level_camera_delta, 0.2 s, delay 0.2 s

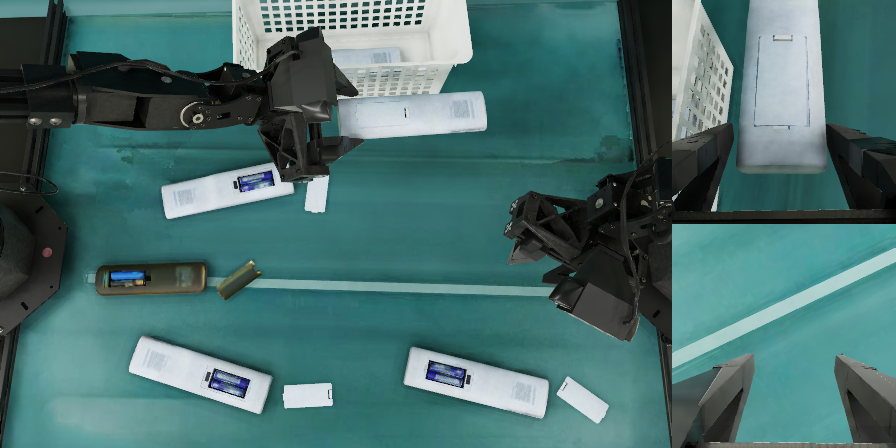R 231 703 137, -33 93 -17, -88 -23 42, 40. L 17 652 308, 78 60 20, 12 17 -98, 49. Camera 809, 0 96 26, 100 0 0

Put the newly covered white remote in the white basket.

R520514465503468494501 L482465546495499499484
